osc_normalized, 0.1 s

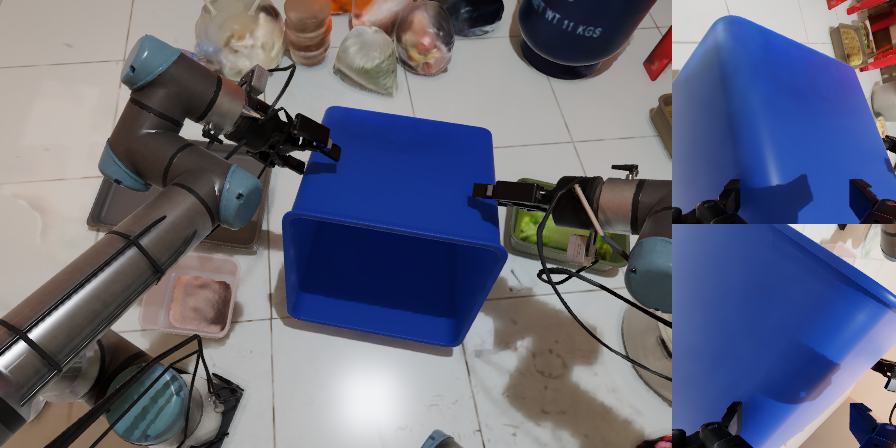R 464 -99 348, 15 82 -55, -45 55 70, 88. L 432 174 348, 20 -71 -67, 3 -68 73, 88. Camera 7 9 1016, 43 14 -89, 33 -94 1

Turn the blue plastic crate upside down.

[-0.035, -0.007, -0.012, 0.002, -0.026, -0.005, -1.00, -0.036, -0.004, -0.010, 0.009, -0.026, 0.000, -1.00]
